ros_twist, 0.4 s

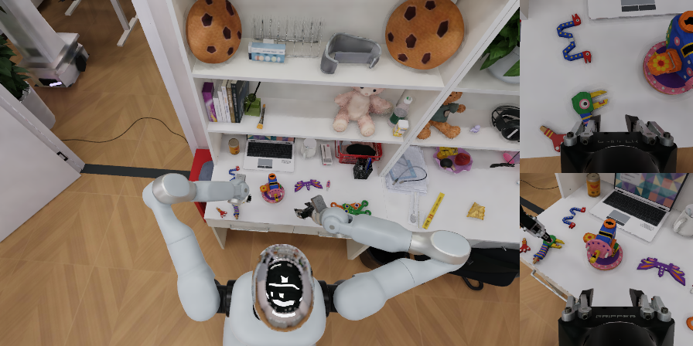R 420 -134 234, 53 29 -80, 49 -87 1, 56. L 509 140 110, 28 -4 -96, -14 -99 0, 39. Camera -86 42 1442, 49 1 -87, 0 -100 -1

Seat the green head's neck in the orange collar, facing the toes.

right_twist: {linear: {x: 0.001, y: 0.000, z: -0.001}, angular: {x: 0.00, y: 0.00, z: 0.00}}
right_gripper: {position: 0.057}
left_twist: {linear: {x: -0.050, y: 0.061, z: -0.036}, angular: {x: 0.03, y: 0.03, z: 0.73}}
left_gripper: {position: 0.038}
